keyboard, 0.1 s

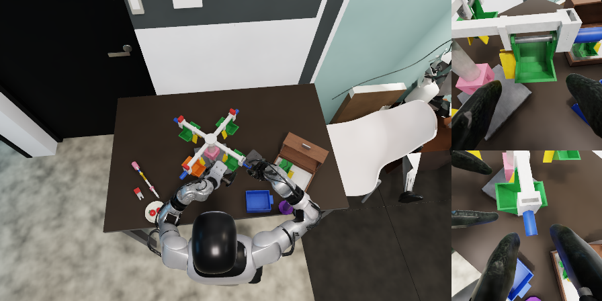R 109 975 430, -38 76 53, 59 -24 77, 35. L 5 1018 435, 49 49 72, 82 2 -57, 71. Camera 1198, 1 89 45, 100 -1 0

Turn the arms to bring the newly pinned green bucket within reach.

R> a17 r8 w3 e1 j3 z2 L> a5 f1 s9 q1 l1
